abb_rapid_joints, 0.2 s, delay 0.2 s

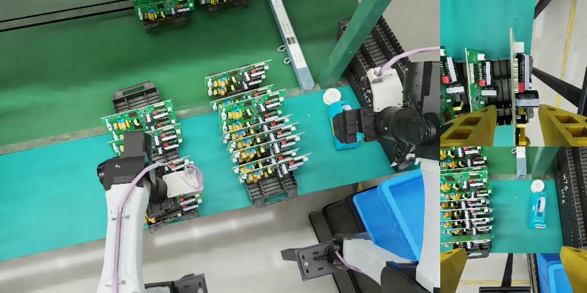R joints -14 76 98 -84 -6 -12, 268 -278 309, 48 0 -88, 0 -100 0, 94. L joints -8 85 70 -77 15 78, 231 156 139, -8 -25 -97, -99 -7 10, 40. Camera 80 71 939, 30 -7 -95, -23 -97 0
T_ROB_R: MoveAbsJ [-13.5,76.0,97.5,-84.0,-6.3,-11.7], vmax, fine, tool0;
T_ROB_R: g_MoveTo 94.4;
T_ROB_L: MoveAbsJ [-7.9,85.2,69.6,-77.1,15.1,77.5], vmax, fine, tool0;
T_ROB_L: g_MoveTo 40.2;

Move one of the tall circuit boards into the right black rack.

T_ROB_L: MoveAbsJ [-7.9,85.2,69.5,-77.0,15.1,77.5], vmax, fine, tool0;
T_ROB_L: g_MoveTo 0.0;
